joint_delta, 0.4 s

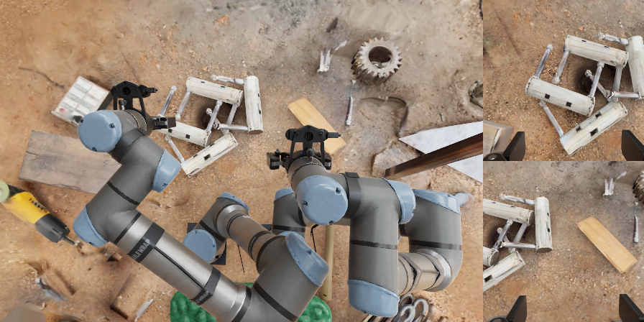R joints -5 -37 -99 -133 61 84, 266 -128 518, 49 -2 -87, 0 -100 2, 87. L joints -37 -58 -105 -93 71 48, 361 265 472, 39 -2 -92, 4 -100 4, 88. Camera 80 3 1257, 21 1 -98, 2 -100 -1

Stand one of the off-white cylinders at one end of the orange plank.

L721310678269503693500
